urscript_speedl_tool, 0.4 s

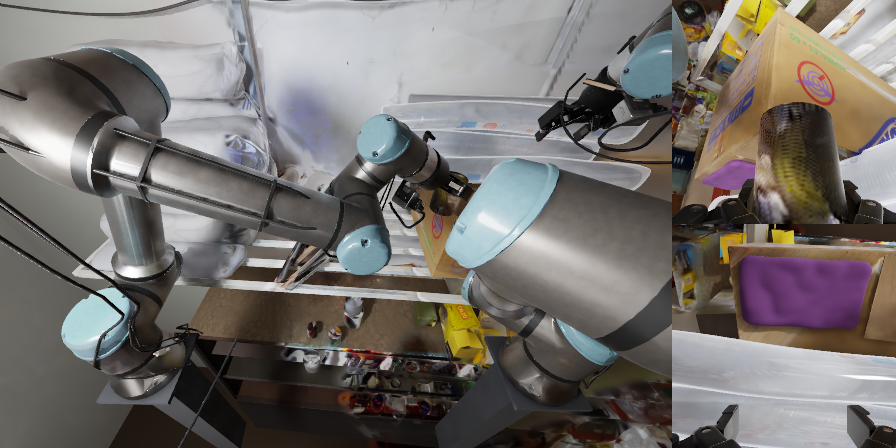R 537 254 620, 2 88 48, -100 1 2, 87. L 277 336 534, 68 57 45, -55 -1 84, 69. Camera 1236, -1 65 76, 100 1 0

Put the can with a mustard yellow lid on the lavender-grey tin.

speedl(in_tool([0.000, 0.000, 0.000, 0.00, 0.00, 0.00]), a=5) # right
rq_move(1) # right
speedl(in_tool([0.003, 0.001, -0.003, 0.00, 0.00, 0.00]), a=5) # left
rq_move(173) # left
